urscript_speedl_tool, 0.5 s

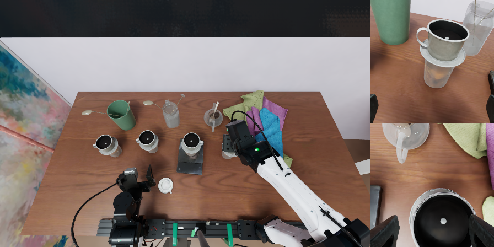R 200 663 271, 6 83 56, 100 -5 -4, 62. L -206 694 152, -5 32 94, 99 -13 9, 94. Camera 848, -1 88 47, 100 1 0

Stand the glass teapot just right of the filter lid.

speedl(in_tool([0.062, -0.068, 0.061, -0.01, -0.15, 0.03]), a=5) # right
rq_move(118) # right
speedl(in_tool([0.000, 0.000, 0.000, 0.00, 0.00, 0.00]), a=5) # left
rq_move(2) # left
